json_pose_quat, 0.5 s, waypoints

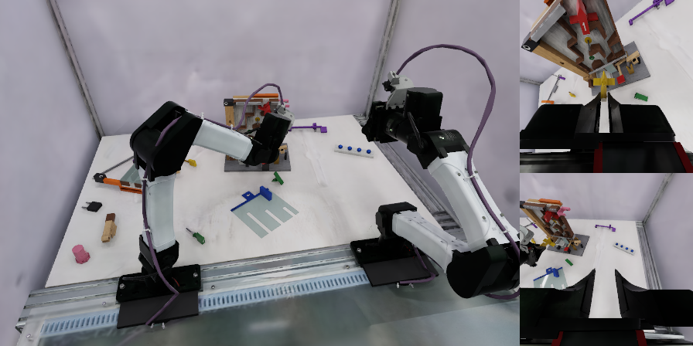R 212 -296 277, 97 5 -24, 5 -100 0, 38. L 351 -11 155, 93 -16 -34, -31 -83 -46, 11. Camera -472 137 727, 76 -14 -63, -17 -98 0
{"right": {"position": [0.212, -0.296, 0.277], "rotation": [0.015, -0.788, -0.019, -0.615], "gripper": 0.038}, "left": {"position": [0.351, -0.011, 0.155], "rotation": [0.097, -0.772, 0.271, -0.567], "gripper": 0.011}}

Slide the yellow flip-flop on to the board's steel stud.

{"right": {"position": [0.212, -0.295, 0.276], "rotation": [0.016, -0.792, -0.014, -0.611], "gripper": 0.039}, "left": {"position": [0.373, -0.010, 0.177], "rotation": [0.070, -0.773, 0.151, -0.612], "gripper": 0.000}}
